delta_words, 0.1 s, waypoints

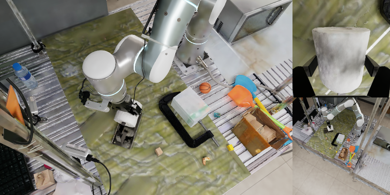R -44 917 382, 15 99 7, 94 -13 -31, 91. Camera 1003, 4 89 45, 100 -5 0

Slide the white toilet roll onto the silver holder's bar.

R down 1 away 1 tipaway 1 close 38
